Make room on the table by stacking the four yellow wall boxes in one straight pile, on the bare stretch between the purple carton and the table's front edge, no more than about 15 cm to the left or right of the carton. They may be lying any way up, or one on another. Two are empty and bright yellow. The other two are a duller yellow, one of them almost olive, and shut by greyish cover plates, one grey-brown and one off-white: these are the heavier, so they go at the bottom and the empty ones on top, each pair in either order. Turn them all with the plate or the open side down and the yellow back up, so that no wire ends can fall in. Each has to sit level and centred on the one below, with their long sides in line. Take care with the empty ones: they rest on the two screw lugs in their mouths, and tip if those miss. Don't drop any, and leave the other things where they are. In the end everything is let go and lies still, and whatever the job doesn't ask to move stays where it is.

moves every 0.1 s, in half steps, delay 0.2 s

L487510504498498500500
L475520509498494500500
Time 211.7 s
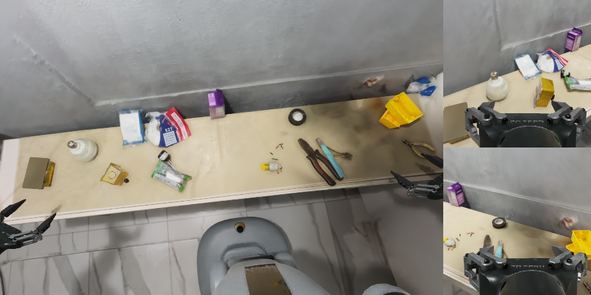C575 R623672286461556573588498548102e636640143 L364675256529559575593501463102e400645134

L445542519496488501500
L422558524494484501500e470470526
L408570528492482501500e463466536
L400578525488480500500
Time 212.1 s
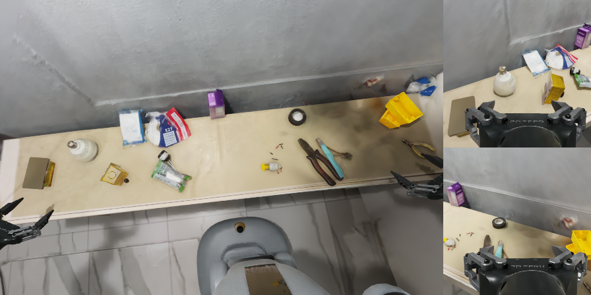C575 R623672286461556573588498548102e636640143 L353683261522562576596501471102e396643139

L400578527490478501500
L399574529492478501500
L404572526490480501500
L406568524490480501500
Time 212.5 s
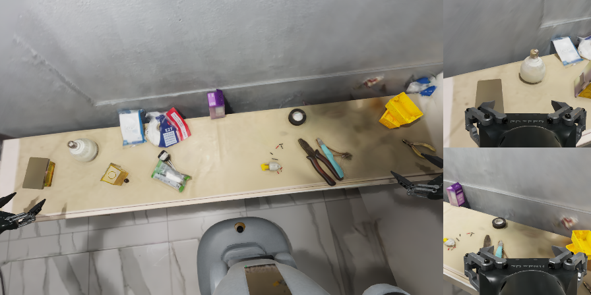C575 R623672286461556573588498548102e636640143 L335697266512566574599501483102e389639147

L431548517494486501500
L453534506496490501500
L477516503
L492504501
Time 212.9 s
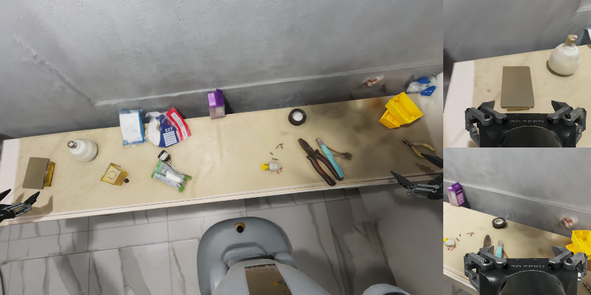C575 R623672286461556573588498548102e636640143 L321708270504570571600501494102e384637157

hold
hold
hold
hold
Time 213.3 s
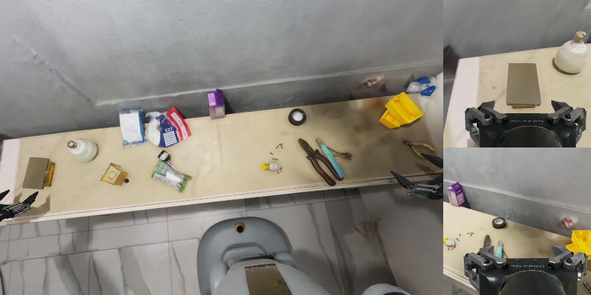C575 R623672286461556573588498548102e636640143 L320708270503570571600501494102e384637158

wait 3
L503508510
L504518519
L504534533498500498500
L502548545
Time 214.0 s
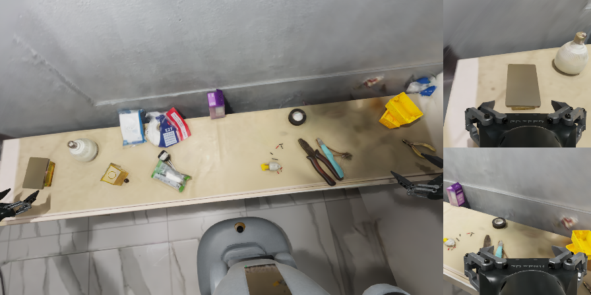C575 R623672286461556573588498548102e636640143 L321709273504570571600501494102e383637161

L499546540
L498540528
L496528516498498502460
L497516508500498502460
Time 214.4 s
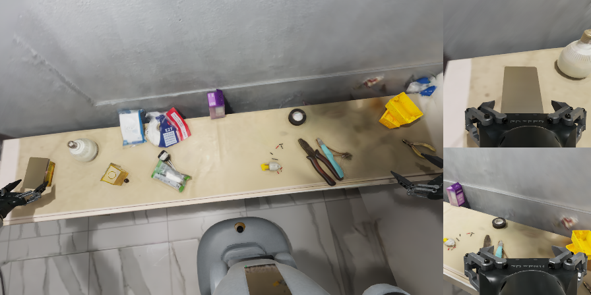C575 R623672286461556573588498548102e636640143 L322718282504570571600500494098e380634168

L498506502500498500460
L500504500500500500460
L500504498500500500460
L500504498498500500460
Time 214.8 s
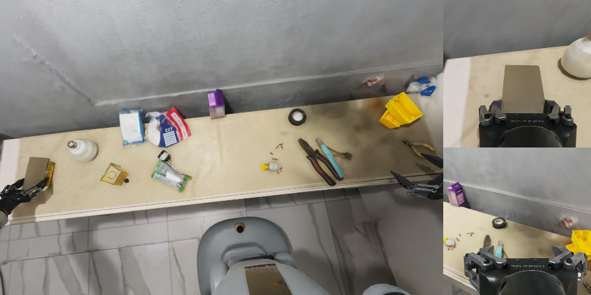C575 R623672286461556573588498548102e636640143 L321719283504570571600500495073e379633170

L499504496498500500460
L499504496
L501502496
hold
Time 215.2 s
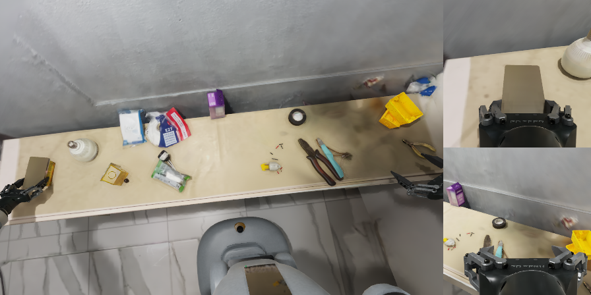C575 R623672286461556573588498548102e636640143 L321719283504570571600500494073e379633171

hold
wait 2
R484500502498498504489 L500490498
R467498502495496507489 L500476500
R427496507490490515492e528460520 L503442504
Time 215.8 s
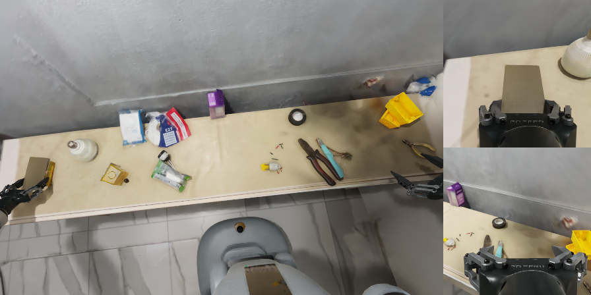C575 R622672286461556573588499548100e637638144 L321719282504571570600500495073e379633170

R396494509487486523500e540448533 L507412511504500499490
R378500506483482522500 L528392516509500491490
R376498508481482524500 L548390516512500485490
R370496509483482526500e550468569 L568388517514498482490
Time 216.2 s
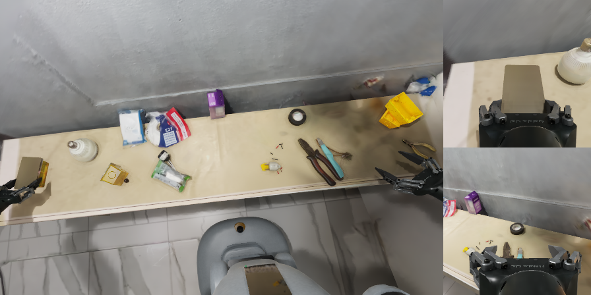C575 R604671287447555565583516554092e643633150 L323706281505571571600497496073e381636164

R372496510483482526500e549458575 L582386519515498478490
R374502504481482524500 L594388520517500476490
R374500506483482524500 L596392520519500474490e517504462
R372498506483480526500e541478606 L605404518520498470490e517466450
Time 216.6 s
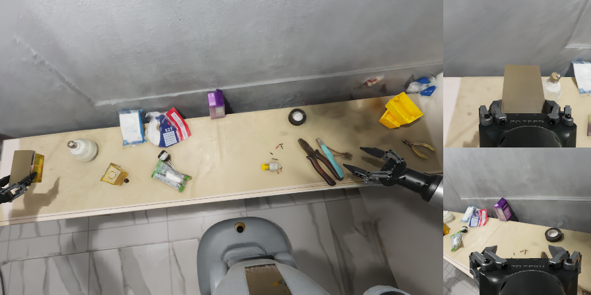C575 R575669290428549549569541560092e653628168 L341682284516560578597478498073e385638154

R372496506483480526500e537476618 L611418514518498470490
R376500506481482524500 L618430511516498470490
R374500506481482524500 L621428514518498468490e525472451
R374500506483482526500 L623430514518500468490e526488455
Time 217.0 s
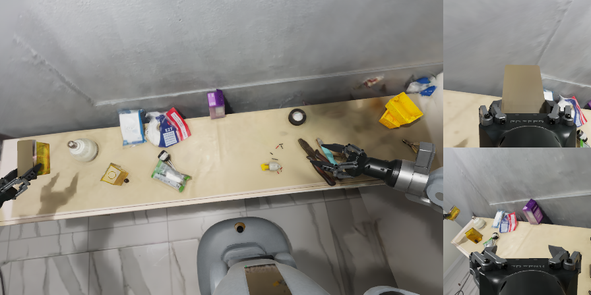C575 R552667291415540535553558561092e658625188 L359668286524546585591458497073e389636146

R376500506483482526500 L623430514518500468490
R378502506481484524500 L629440515518498466490
R376502508481484524500 L635452513521498462490e529496459
R376502506481482524500 L643468514523498461490e527482463
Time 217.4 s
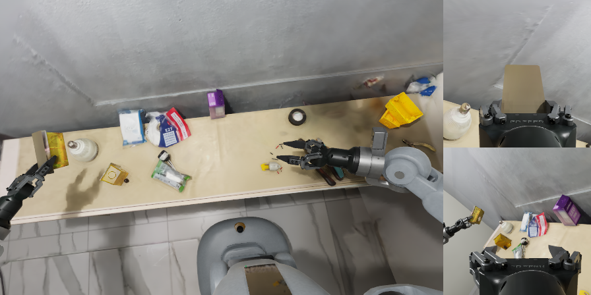C575 R524665294405524519531576557092e657623220 L386653289531525592575434492073e396635136

R376502506483482524500e437492659 L644484512519498462490
R378502508483482526500e419492655 L648488511519498460490
R378504508483482524500 L648482513522498458490
R377504512483484524500 L644500511522498458490
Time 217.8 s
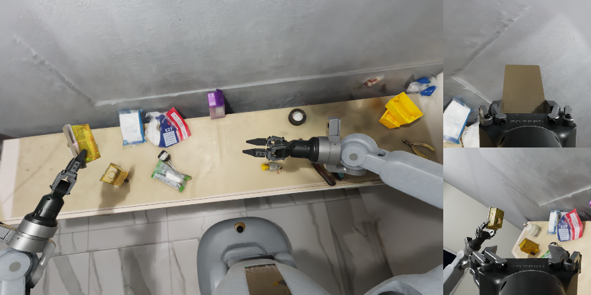C575 R498663295400506505508587549092e644625249 L413650292531501595554418483073e399637132

R376500510483484524500 L638514510521498460490
R380498511485484524500e375522607 L632536509519500462490
R384496511485484524500e367520594 L624546510518500466490
R416508507490488513500 L586540507511500475490
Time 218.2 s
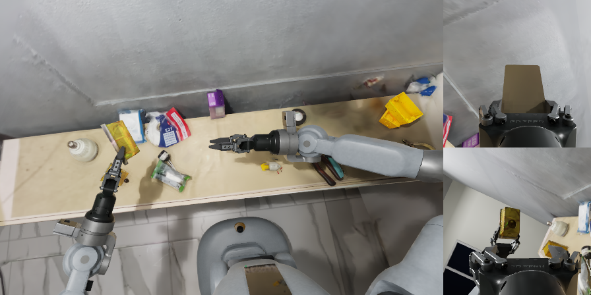C575 R474661297401487494485592537092e625629271 L439655294525479594531409471073e397644137

R447508507493494509500 L556528505506500485490
R477502507497498506500e463496519 L522510503505498493490
R490500501e480486512 L506500501
L498496502
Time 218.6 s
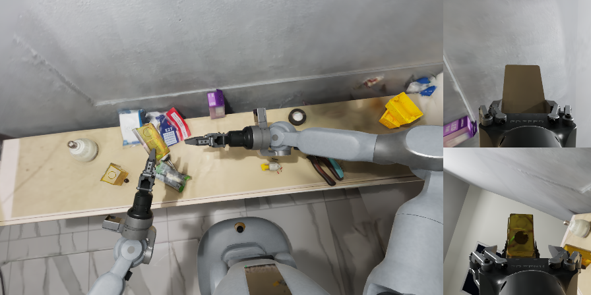C575 R464662298402480490478592533092e612631279 L449660294523473593521408468073e394651145

L498494502
L498494502
L498496502
hold
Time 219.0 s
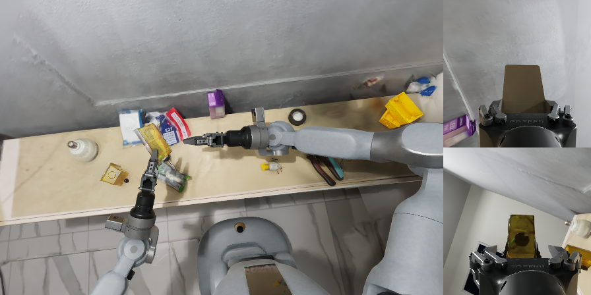C575 R464662298402481490478592533092e610630280 L449660294522472593521408468073e394652146

hold
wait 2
R486498500498496502500
R470494498496494501500
R446488495496492503500e438486526
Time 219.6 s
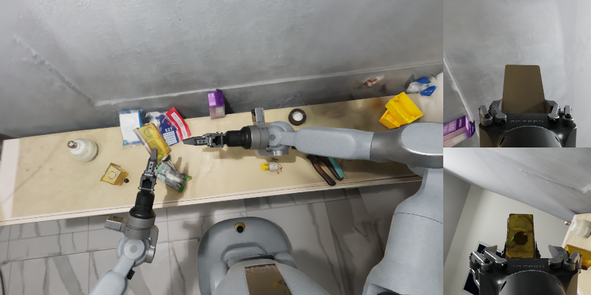C575 R462662298403480489478592532092e606630282 L448660295522472593522408467073e394652146

R428482495498492504500e424482528
R433486491
R446488493
R468490498500500500460
